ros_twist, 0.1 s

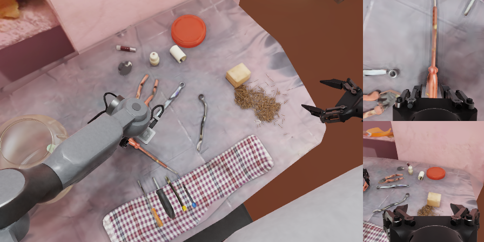R 301 -448 257, 75 33 -56, 40 -92 -1, 89. L 486 39 13, 14 7 -99, -48 88 -1, 39. Camera 124 30 1110, 29 -15 -95, -45 -89 0

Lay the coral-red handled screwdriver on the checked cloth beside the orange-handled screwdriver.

right_twist: {linear: {x: 0.000, y: 0.000, z: 0.000}, angular: {x: 0.00, y: 0.00, z: 0.00}}
right_gripper: {position: 0.089}
left_twist: {linear: {x: 0.005, y: -0.004, z: 0.011}, angular: {x: -0.03, y: 0.01, z: 0.00}}
left_gripper: {position: 0.000}
